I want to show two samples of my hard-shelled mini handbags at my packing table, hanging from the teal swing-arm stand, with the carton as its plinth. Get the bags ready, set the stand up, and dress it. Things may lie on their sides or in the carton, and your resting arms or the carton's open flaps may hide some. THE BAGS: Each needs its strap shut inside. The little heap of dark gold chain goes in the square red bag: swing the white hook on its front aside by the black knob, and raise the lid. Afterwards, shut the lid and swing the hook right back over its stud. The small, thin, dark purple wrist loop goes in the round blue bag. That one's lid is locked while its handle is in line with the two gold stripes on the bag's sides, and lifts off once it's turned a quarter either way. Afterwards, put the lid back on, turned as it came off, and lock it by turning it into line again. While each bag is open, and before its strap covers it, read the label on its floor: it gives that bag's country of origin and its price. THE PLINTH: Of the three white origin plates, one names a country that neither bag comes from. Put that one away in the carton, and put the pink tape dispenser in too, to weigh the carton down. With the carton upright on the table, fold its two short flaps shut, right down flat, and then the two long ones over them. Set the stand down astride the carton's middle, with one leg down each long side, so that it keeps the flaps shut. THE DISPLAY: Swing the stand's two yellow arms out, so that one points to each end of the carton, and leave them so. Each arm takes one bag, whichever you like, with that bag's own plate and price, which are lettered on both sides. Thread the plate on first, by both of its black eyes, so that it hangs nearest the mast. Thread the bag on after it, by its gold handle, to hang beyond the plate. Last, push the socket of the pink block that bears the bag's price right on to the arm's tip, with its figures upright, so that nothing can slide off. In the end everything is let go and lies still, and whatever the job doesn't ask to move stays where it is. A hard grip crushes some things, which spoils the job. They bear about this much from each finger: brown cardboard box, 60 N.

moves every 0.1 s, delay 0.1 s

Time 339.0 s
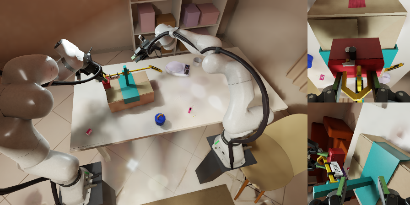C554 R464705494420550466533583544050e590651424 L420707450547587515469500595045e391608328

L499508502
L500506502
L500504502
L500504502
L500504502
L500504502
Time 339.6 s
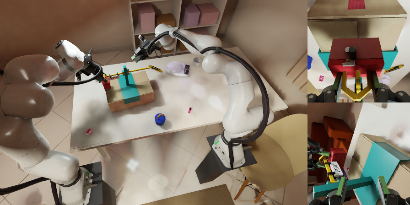C554 R464705494420550466533583544050e590651424 L420708451546587515469500595045e391608329

L499503501
L498502501
L497501500
L497500500
L498499500
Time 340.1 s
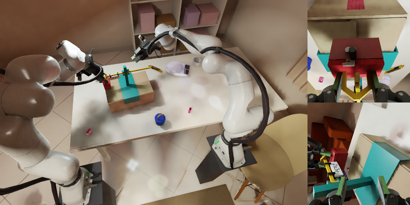C554 R464705494420550466533583544050e590651424 L420709451546588515469500595045e391609330

hold
hold
hold
hold
hold
L500500499499500500519
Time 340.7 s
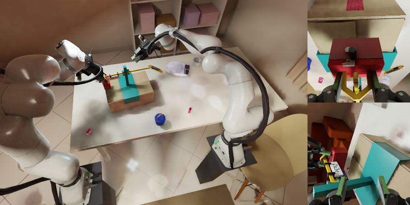C554 R464705494420550466533583544050e590651424 L420709451545588515469500595045e391609330

L500500499499500500519
L500500499499500500519
L500500499500501500512
L500501498
L500501498
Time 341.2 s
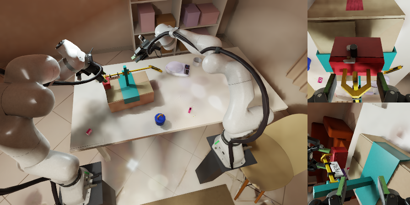C554 R464705494420550466533583544050e590651424 L420709451545588515469500595064e391609330

L501501498
L501501498
L500501498
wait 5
L500481499
L500461499
L496451491502505502500
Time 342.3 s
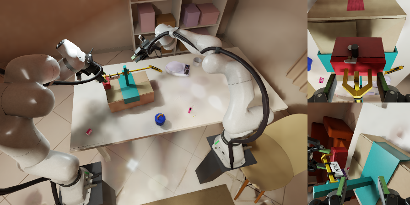C554 R464705494420550466533583544050e590651424 L420708451545588514470500595064e391608329

L491447482503509504500
L485463470504514506500
L483480463505519508500
L481495458506522508494
L481504455506524509494
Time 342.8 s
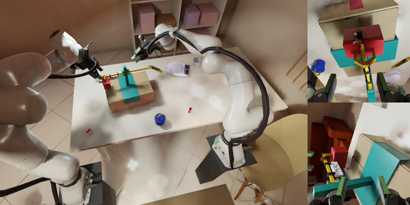C554 R464705494420550466533583544050e590651424 L417695444541591511487494599063e389606321

L482507454506525508493
L482506454506526508500
L483507455506526507500
L483508456506526507500
L484510457506526507500
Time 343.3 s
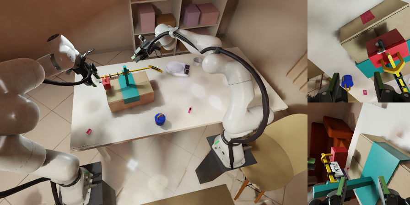C554 R464705494420550466533583544050e590651424 L411699430532595504521489597055e387604312

L484512459505526506500
L485515461505527506495
L486517463504527505495
L488519465504527505494
L489521467503527505500
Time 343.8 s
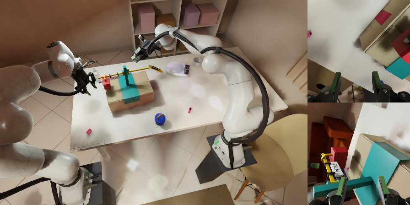C554 R464705494420550466533583544050e590651424 L405706417524597498553489584049e386604304

L490524469503527505500
L491526472503527504500
L492528475503527503490
L493530477504527503490
L493531479503528503493
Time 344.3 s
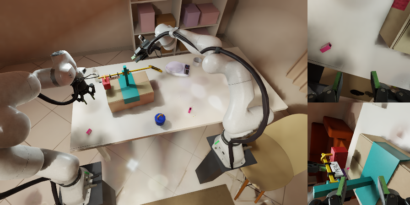C554 R464705494420550466533583544050e590651424 L400716406515598490580494560041e385604302

L494532479503528503500
L494532480502528502500
L493533481501527502500
L493534481500527501500
L493535482500527501500
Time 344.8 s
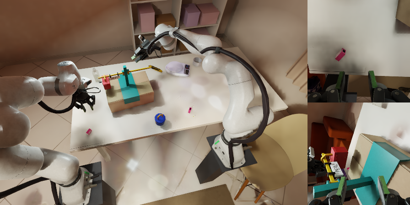C554 R464705494420550466533583544050e590651424 L396728397506599485596499528037e385604303

L493536482499528501500
L493536483499528501500
L493536483498528500500
L493536483497527500500
L493536483497527500500
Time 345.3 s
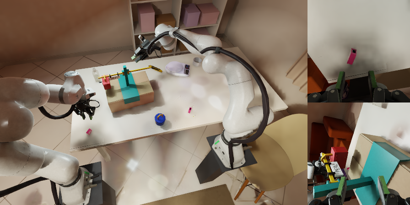C554 R464705494420550466533583544050e590651424 L393741388497598480600502493037e386604307

L493534484497525500500
L496526489498519499500
L498523493499513499500
L499520497500509499500
L499519499501506499500
